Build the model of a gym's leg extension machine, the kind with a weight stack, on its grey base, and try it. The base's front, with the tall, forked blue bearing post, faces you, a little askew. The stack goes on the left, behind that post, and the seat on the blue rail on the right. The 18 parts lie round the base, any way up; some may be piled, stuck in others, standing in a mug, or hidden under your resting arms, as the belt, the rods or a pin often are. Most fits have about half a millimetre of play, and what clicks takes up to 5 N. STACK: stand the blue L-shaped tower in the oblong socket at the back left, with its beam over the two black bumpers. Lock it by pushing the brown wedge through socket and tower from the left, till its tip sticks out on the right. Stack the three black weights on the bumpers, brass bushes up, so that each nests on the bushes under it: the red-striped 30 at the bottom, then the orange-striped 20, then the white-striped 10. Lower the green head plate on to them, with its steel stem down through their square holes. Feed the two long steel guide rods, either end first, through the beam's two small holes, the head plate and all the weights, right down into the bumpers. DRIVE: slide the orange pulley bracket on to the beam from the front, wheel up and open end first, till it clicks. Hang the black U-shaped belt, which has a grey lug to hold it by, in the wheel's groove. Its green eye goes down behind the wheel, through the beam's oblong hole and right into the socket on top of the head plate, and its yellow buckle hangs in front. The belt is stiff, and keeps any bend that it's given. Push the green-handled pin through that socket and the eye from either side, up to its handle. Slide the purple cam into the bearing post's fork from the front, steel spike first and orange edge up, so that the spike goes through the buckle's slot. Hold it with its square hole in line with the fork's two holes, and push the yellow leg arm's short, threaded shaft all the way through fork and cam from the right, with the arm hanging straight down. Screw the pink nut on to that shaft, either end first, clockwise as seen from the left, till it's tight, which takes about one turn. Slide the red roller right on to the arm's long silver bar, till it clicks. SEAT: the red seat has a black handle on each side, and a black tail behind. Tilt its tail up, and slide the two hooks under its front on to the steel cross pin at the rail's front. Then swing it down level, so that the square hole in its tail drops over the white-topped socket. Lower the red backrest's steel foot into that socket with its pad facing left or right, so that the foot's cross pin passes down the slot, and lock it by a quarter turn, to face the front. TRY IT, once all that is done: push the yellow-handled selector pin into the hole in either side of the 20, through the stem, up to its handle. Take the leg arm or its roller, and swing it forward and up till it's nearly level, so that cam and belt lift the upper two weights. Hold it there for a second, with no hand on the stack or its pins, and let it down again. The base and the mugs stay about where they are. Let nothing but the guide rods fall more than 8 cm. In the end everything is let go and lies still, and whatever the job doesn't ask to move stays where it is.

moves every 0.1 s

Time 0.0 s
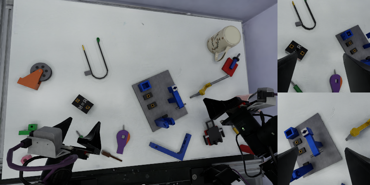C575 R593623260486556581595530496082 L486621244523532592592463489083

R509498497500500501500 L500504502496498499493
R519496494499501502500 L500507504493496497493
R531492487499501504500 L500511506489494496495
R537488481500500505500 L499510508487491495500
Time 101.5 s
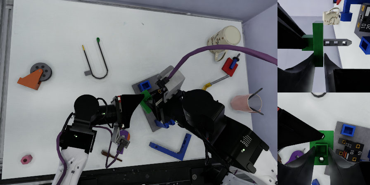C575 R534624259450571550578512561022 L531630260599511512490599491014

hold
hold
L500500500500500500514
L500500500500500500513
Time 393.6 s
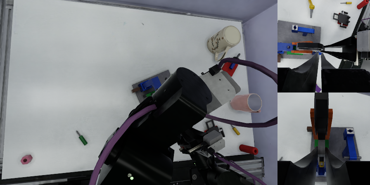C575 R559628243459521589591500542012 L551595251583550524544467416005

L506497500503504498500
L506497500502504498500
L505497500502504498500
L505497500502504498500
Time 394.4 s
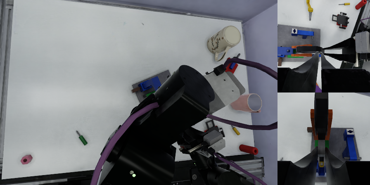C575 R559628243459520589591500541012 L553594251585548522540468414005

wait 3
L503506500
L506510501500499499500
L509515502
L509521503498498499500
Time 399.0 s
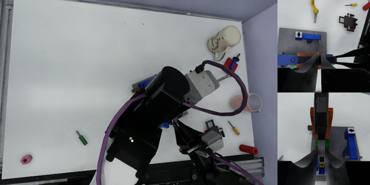C575 R559629242459522588590499543011 L556609257586545523539469413004

L499504498
L499504499
L499504499
L499504499
L499504499
L499504498
L499504498
L499504498
L499504498
L499504499
L499504498
L499504498
L499504498
L496494499498500501522
L492485500498500501521
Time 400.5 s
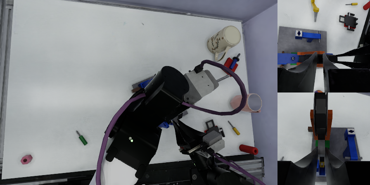C575 R559628243459520589591501542011 L554610256585547523541468415017

L484482497498500500516
R499506498499498497490 L483476497502501498500
R498510497499497494490 L485480507511502494500
R498512496498497493490 L488478516520503490500
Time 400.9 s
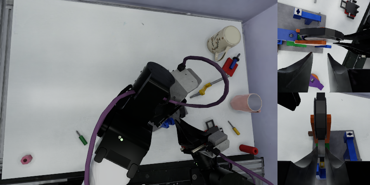C575 R559625244460517590592504540011 L545614253580557519547460421026

R498511496498497494490 L493484528530504487500
R498511496498497494490 L499488541537504485500
R498511496498497494490 L503489550544504484500
R499511497498497494490 L503485553547504484500
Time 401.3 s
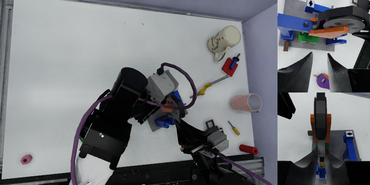C575 R560626243460518590592502540012 L538626257580554526548467419026

R499510497498498495490 L503482551550504483500
R499507498499498497490 L504477549553503483500
R499504498 L507480540552503481500
R499503499 L510481532550502480500
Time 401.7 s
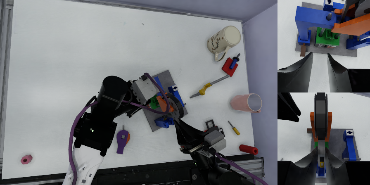C575 R559627243460520589591500541012 L534638263582544537548482414026

R499503499 L511473527546503480500
R500503499 L514473515542503478500
R500503499 L515473506538503477500
R500503499 L517474499533504477500
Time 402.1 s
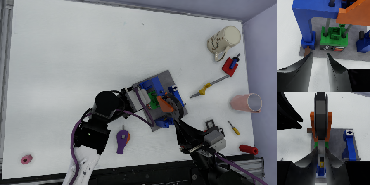C575 R559627243460520589591500541012 L534646263585530543547493412026

R501503499 L517468501529504480500
R500502499 L519466499525504481500
R500502499 L519461498523505482500
R500502499 L519460496522505483500
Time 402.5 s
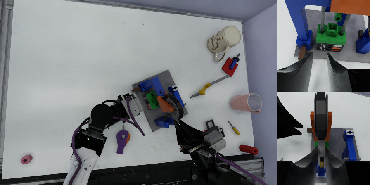C575 R559627243459520589591499542012 L534650260587520545548493412026

R501502500 L518463496520505484500
R501502500 L517464497519505486500
L516463499518505487500
L515463499518505488500
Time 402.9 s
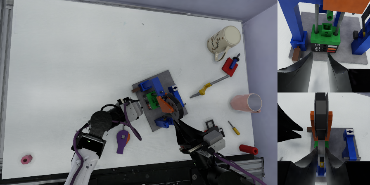C575 R559628243459520589591499542012 L535651257588515545547492412026

L514464498518505488500
L514467496517505489500
L514468495516505489500
L513466498517504490500
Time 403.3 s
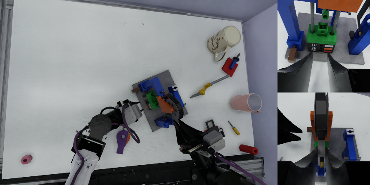C575 R559628243459520589591499542012 L536651255589512544546490412026

L513465500517504490500
L512465502517504491500
L512465503517504491500
L512466503517504492500
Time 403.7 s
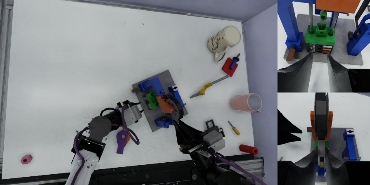C575 R559628243459520589591499542012 L536651255589511544545490411026

L512466503517504492500
L510467503516503492500
L508467505516502493500
L505469507515501493500
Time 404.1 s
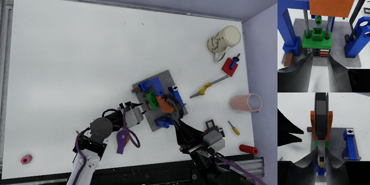C575 R559628243459520589591499542012 L538649254590507542542492410026

L504473507513500494500
L503476506511500495500
L502480506509500496500
L502484505507500497500
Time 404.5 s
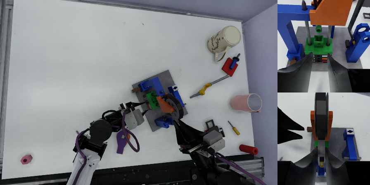C575 R559628243459520589591499542012 L539645255591501542542498409026

L501488504505499498500
L500495502
hold
hold
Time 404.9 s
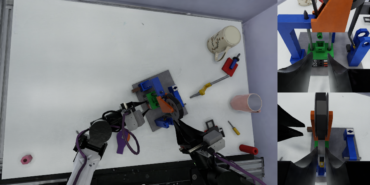C575 R559628243459521589591499542012 L539642256591498542542501409026

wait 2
L504501503
L510501506
L515501509500500500500
L517503511
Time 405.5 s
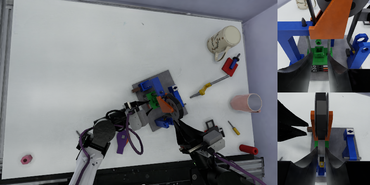C575 R559628243459521589591499542012 L542641256591497541541502409026

L515507511
L513506510
L509505509
L506506508
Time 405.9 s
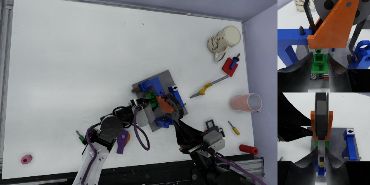C575 R559628243459521589591499542012 L547640259592496540540502408026

L505507507497498501500
L506508506497499501500
L507508506497499501500
L507508506497499501500
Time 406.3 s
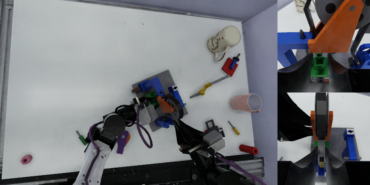C575 R559628243459521589591499542012 L549641260591496540540502409026

L507507506497499501500
L505507505497499501500
L504505504
L502504503
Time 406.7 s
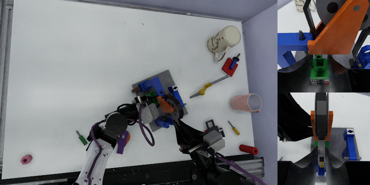C575 R559628243459521589591499542012 L550641261591497541541502409026

L502504503
L501504503
L501504503
L501503503
L501502502
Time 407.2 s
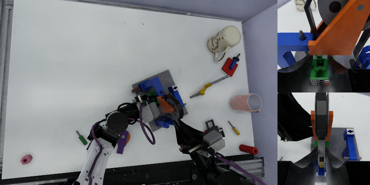C575 R559628243459521589591499542012 L551642261591497541541501409026

L500502501
hold
hold
hold
L500500500500500500495
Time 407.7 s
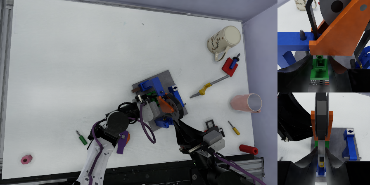C575 R559628243459521589591499542012 L551642262591498541541500409025

L500500499500500500495
L500500500500500500490
L500500500500500500490
L500500500500500500490
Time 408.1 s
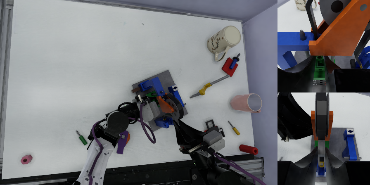C575 R559628243459521589591499542012 L551642262591498541541500409014

L500500500500500500493
L499500500500500500494
L500500500500500500495
L500500500500500500495
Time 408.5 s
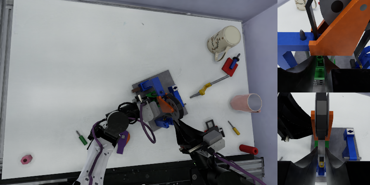C575 R559628243459521589591499542012 L551642262591498541541500409013

L500500500500500500505
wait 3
R500499499 L499502500
R500498499 L499504500
R500498498 L499506500
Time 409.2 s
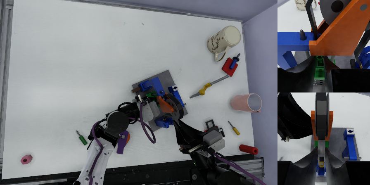C575 R559628243459521589591499542012 L551642262591498541541500409013

R500497498 L499508500
R500496497 L498509500
R500497497 L498510500
R500497496 L497511500
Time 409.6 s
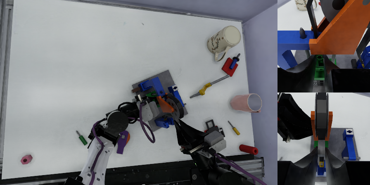C575 R560628243459520589591499542012 L551643262591497541541501409013

R499497496 L498512499
R499496496 L497514499
R499496496 L497515498
R499496496 L497515498
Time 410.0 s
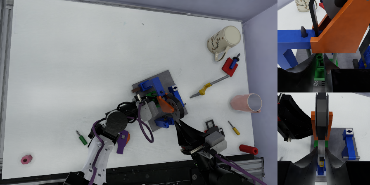C575 R560627242459520589591499542012 L551644263591495541541502409012

R499496496 L497514498498500502500
R498497497 L497514497497500502500
R498497497 L497513497497500502500
R498497497 L497513497497500502500
R498497497 L497513497497500502500
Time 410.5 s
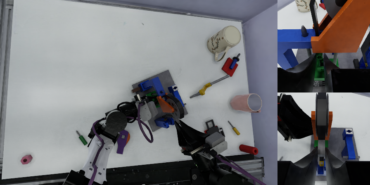C575 R560627242459520589591499542012 L551644263591495541541502409012

R498497498 L497513497497500502500
R498498499 L498513497497500502500
R499498500 L498513497497500502500
R499498500 L497513497496500502500
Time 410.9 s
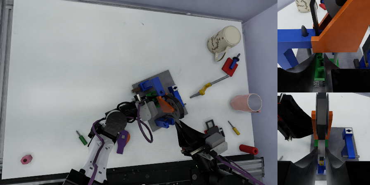C575 R560627242460521589591499541012 L551644263591494541541503409012

R499498500 L497513497496499503500
L497513497496499503500
L497513497496499503500
L497513497496499502500
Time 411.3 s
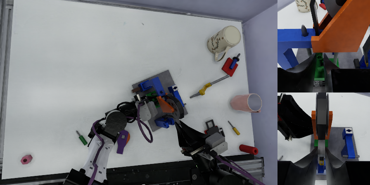C575 R560627241460521589591499541012 L551644263591494541541503409012

L498512497496500502500
L498511497497500502500
L498508498
L499506499
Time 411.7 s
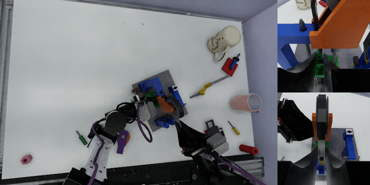C575 R560626241459520589591500542012 L550646262591496541541501409012

R500503500 L499504499
R501503500 L500504499
R500503500 L500503500
R500503500 L500503500
R500503500 L499503500
R500503500 L500502500
R500504500 L500502500
R500503500 L500502499
R500504500 L500502500
R500504500
R500504500
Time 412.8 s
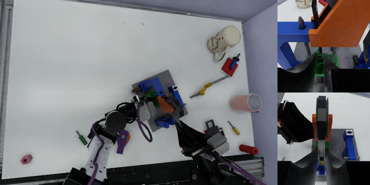C575 R560625242459519589591500542012 L550647262591497541541501409012

R501504500 L500501500499500501514
R501504500 L500501500499500501508
R501504500 L500500500500500500505
R502502500 L501494500
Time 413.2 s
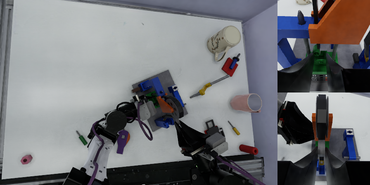C575 R560626242459520589591500542012 L550649262591499542542499409021

R502501500 L501494500
R502501499 L501495500
R502501499 L501495500
R502501499 L500495500
R501501499 L500495500
L501492500
L502490499
L502487499
L501485499
L502483498
L503481498
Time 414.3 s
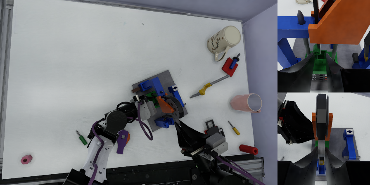C575 R560626242459520589591500542012 L550649262591500542542498409020

L503479497503501499500
L504477496504501498500
L504477497504501498500
L504477498505501497500
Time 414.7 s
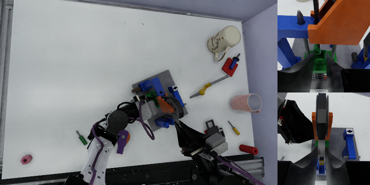C575 R560626241459520589591499542012 L550649261590503542543497410020

L504477498505501497500
L504477498505501497500
L504477498505501497500
L504477498506502496500
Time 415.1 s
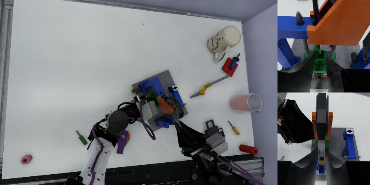C575 R560626241459520589591499542012 L550648261590503542543497410020

L503478499506501496500
L502482501505501497500
L502485502504501497500
L502489502504501497500
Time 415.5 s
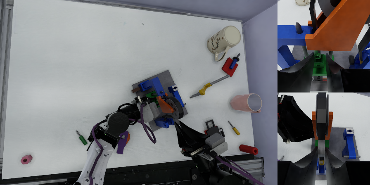C575 R560627241459521589591499542012 L550645260591501542542499409020

L502492502503500498500
L501493502
L501496502
L501498502
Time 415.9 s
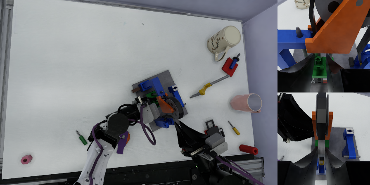C575 R560627241459521589591499542012 L551643260591498541541501409020

L501499502
hold
L500502501
L499502501
L500502501
L500502500
L500502500
L500502500
L500502500
L500502501
L500502500499500500494
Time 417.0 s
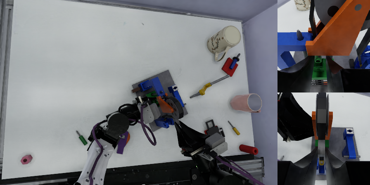C575 R560627241459521589591499542012 L551642261591498541541501409019

L500502500499500500494
L499502500499500500490
L500502500499500500492
L499502501499500500493
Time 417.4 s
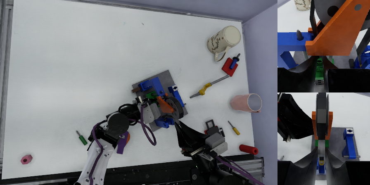C575 R560627241459521589591499542012 L551642261591498541541501409009

L500502500499500500494
L500502500499500500495
L500502500499500500495
L499502501500500500504
hold
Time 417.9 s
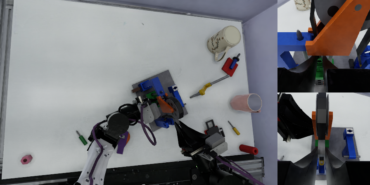C575 R560627241459521589591499542012 L551642261591498541541501409009

hold
hold
R500499500 L499502502
R500498500 L497503504
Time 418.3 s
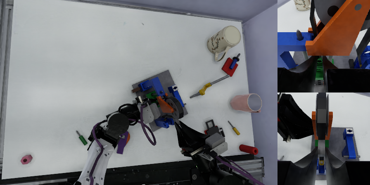C575 R560627241459521589591499542012 L551642261591497541541501409009

R500497500 L497505504
R500496499 L497507504
R500494499 L496509503
R500492499 L496511503
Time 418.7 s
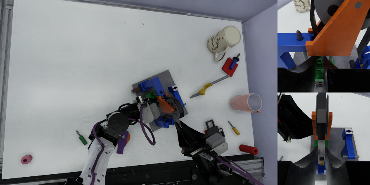C575 R560626241460520589591498541012 L552642261592496540540502408009

R500490499 L495513503
R500487499 L495515502
R500485499 L495517502497498501500
R500483499 L496519502496498502500
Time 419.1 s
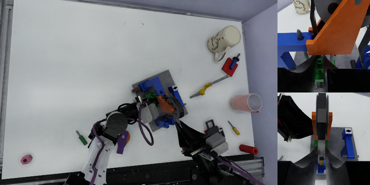C575 R560626241460521589591498541012 L552643261592493539539503408009

R500481499 L496520501496498502500
R500479499 L496522501495498503500
R500479499 L496522501495497503500
R500480500 L496521501494497503500
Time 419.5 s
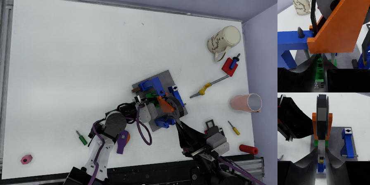C575 R560625241460523589591498541012 L551644262592492539539504408009

R500482500 L496519500494497503500
R500483500 L495519500494497504500
R500483500 L495519501494497504500
R500483500 L495519501494497504500
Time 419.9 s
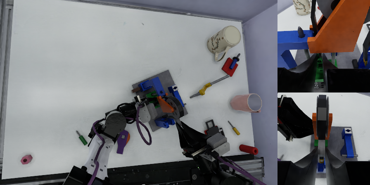C575 R560625241460523589591498541012 L551644262592492539539504408009

R499483501502500502490 L495519500494497504500
R499485501502500502490 L496518500494497504500
R498489501 L496517500494497503500
R499497501 L496515499495498503500
